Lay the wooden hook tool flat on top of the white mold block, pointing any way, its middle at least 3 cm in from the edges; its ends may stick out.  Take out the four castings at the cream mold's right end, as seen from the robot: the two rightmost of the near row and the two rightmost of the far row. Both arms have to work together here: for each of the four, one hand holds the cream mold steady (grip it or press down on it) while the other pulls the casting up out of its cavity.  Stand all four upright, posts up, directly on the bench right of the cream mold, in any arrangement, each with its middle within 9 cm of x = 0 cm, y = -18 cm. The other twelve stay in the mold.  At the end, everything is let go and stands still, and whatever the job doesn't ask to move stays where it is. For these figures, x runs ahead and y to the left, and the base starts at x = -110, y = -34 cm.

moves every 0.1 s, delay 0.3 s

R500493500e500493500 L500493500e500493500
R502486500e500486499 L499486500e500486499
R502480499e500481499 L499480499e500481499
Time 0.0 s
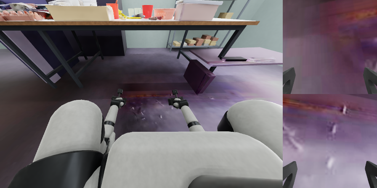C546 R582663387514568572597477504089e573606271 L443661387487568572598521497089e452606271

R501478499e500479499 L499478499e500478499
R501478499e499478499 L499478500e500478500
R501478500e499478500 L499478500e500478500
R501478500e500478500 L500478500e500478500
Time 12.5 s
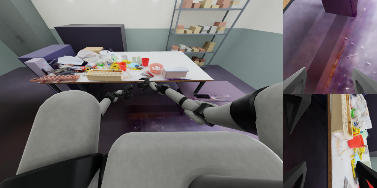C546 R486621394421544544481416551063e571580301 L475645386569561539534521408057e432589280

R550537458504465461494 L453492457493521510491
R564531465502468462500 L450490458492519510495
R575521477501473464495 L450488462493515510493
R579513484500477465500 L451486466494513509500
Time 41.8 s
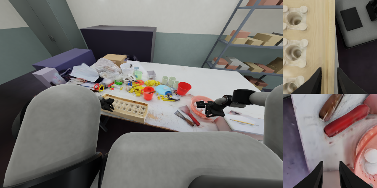C546 R607632325502600500527500596021e615524260 L436651347554582482471498404018e418569279

R422505511500500501500 L499498501500500500495
R420505511
R420505510
R419505511 Le500493504
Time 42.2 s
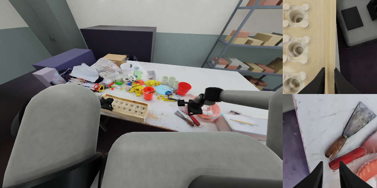C546 R579634330503600500528499596021e613535272 L436651348555582483471499404010e418569280

R420506509 L500499501500500500491e501493504
R422507510 L500498501500500500491
R422506510 L500499500500500500492
R420505510500500502500
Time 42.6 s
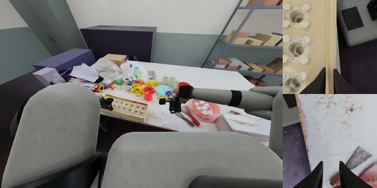C546 R548636334502600501527499596021e602551288 L436651348554582482471499404009e418569280

R421504511
R423504511
R433505507
R442504506
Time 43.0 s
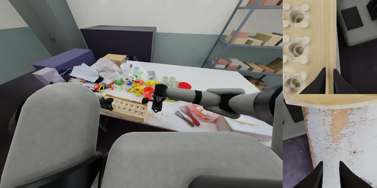C546 R519639339502600501528499596021e581565302 L436651348554582482471499404009e418568281

R463509504
R478514501
R493520500 Le500494503
R501524500e493500500 Le500493503
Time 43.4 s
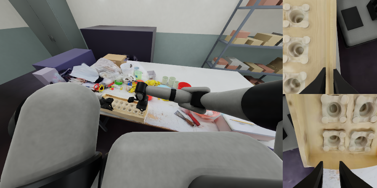C546 R496641342500600501528499596021e562569308 L436651348554582482471499404009e418568281

R502519499e495497501
R501514499
R499504503
R498501502
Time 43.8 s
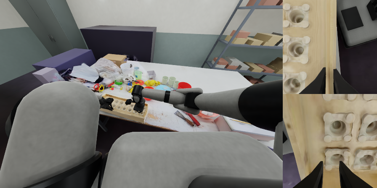C546 R496651340501600499528501596021e557570308 L436651348554582482471499404009e418567282

hold
hold
hold
hold
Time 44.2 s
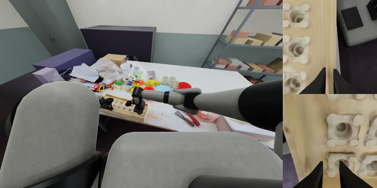C546 R495652340501600499527501596021e556570308 L436651348554582482471499404009e418567282

R502503500
R502505499
R503506500
R503507500
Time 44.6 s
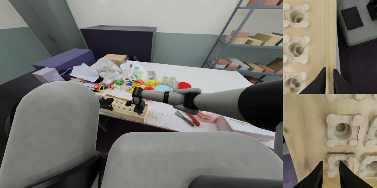C546 R495652341501600500527500596021e556570308 L436651348554582482471499404009e418567282

R503507499
R502507498e497495502
R501506500e496493503
R501505499
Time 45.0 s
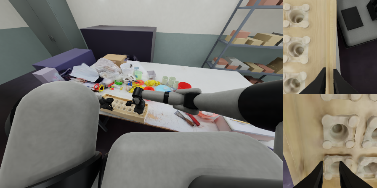C546 R495653341501600500528499596021e556570308 L436651348554582482471499404009e418567282

R502504500500501499493
R502503499500501499493
R503502499499501499490e498493502
R503502499499500499493e498491503
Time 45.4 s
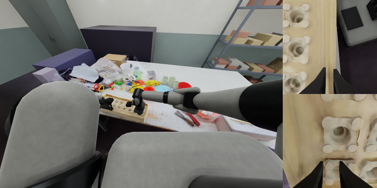C546 R495655342501600501528499596019e555569308 L436651348554582482471499404009e418567282

R503501501500500500487
R502500501501500500490
R502501501501500500491
R503502501500500500491e500495501
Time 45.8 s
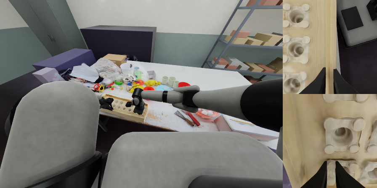C546 R494655341501600500528500596010e554567309 L436651348554582482471499404009e418567282

R503501501e500494502
R502501501
R502500501
R502500502
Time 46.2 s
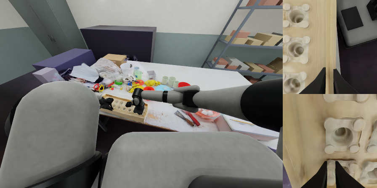C546 R494655341501600500528500596010e554567309 L436651348554582482471499404009e418567282

R502500502
R502501501
R502501501
R502501501
R502501501
R502501501
R502501501
R502493501
R501485501
R503478500
R501471500
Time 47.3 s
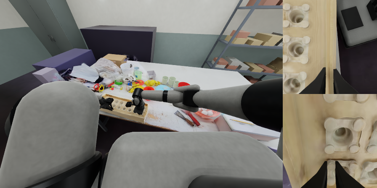C546 R494655341501600500528500596010e555566309 L436651348554582482471499404009e418567282

R502465500e505476507
R503460500e506472507
R511464503
R518475500
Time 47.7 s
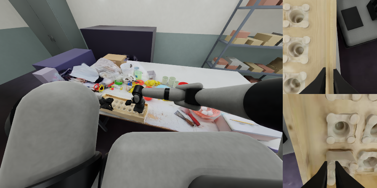C546 R494646340500600499528501596010e557563310 L436651348554582482471499404009e418567282

R534488497
R544495497e532471496
R557499496e539464492
R565499497
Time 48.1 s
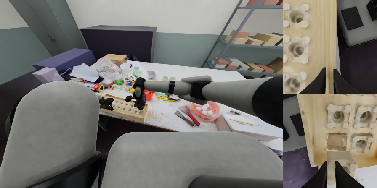C546 R499636340500600500527500596010e564555311 L436651348554582482471499404009e418567282

R568498497
R569499497
R566501495
R562501496
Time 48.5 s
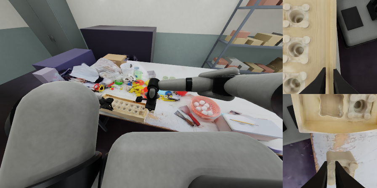C546 R524637338500600500527500596010e581544305 L436651348554582482471499404009e418567282

R548508497
R537515497
R521528497
R514538497
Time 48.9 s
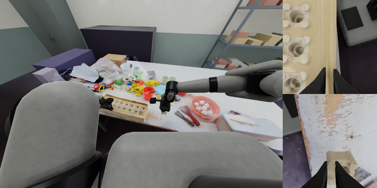C546 R545639337501600501528499596010e591538299 L436651348554582482471499404009e418567282

R508545494
R500544494
R495531498
R497521498e496519501
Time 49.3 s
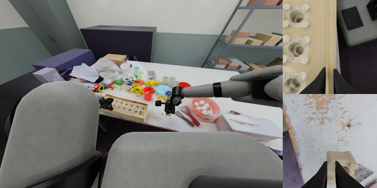C546 R552652337502600501528499596010e593542297 L436651348554582482471499404009e418567282

R498511499e499512500
R500508500
R501504498499501499514
R500501499499501499513
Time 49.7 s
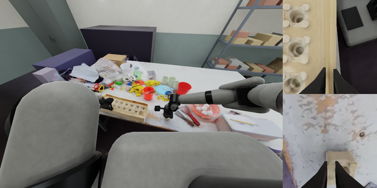C546 R550662337501600501527498596010e592550298 L436651348554582482471499404009e418567282

R499499499500501500511
hold
R501499499
hold
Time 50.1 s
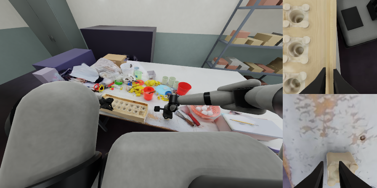C546 R550663336501600501527499596021e591552298 L436651348554582482471499404009e418567282

hold
R502499499
hold
hold
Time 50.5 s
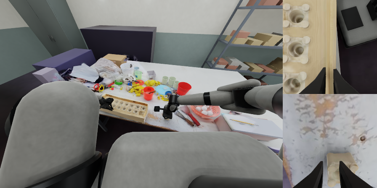C546 R550663336501600501528499596021e591552298 L436651348554582482471499404009e418567282

hold
R500491500
R500482500
R500466500
R501454503
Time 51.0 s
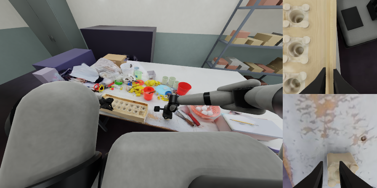C546 R550663336501600500528500596021e592550298 L436651348554582482471499404009e418567282

R494456506
R488463508
R471476510
R459485512
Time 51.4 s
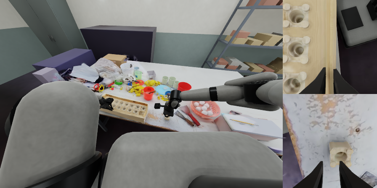C546 R550649336502600501529499596021e593544298 L436651348554582482471499404009e418567282

R438492518
R432497522
R425500521
R423500518
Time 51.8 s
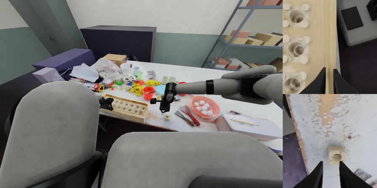C546 R536641342503600501529498596021e585543303 L436651348554582482471499404009e418567282

R433500516
R443501513
R463509507
R478514504
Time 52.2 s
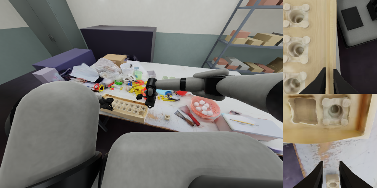C546 R510641351502600501529498596021e566550311 L436651348554582482471499404009e418567282

R490519501
R496520501
R498518498
R495514497
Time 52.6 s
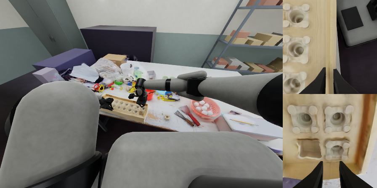C546 R500645354502600501529498596021e554554312 L436651348554582482471499404009e418567282

R495508499
R497503500
R497500500
R498500500
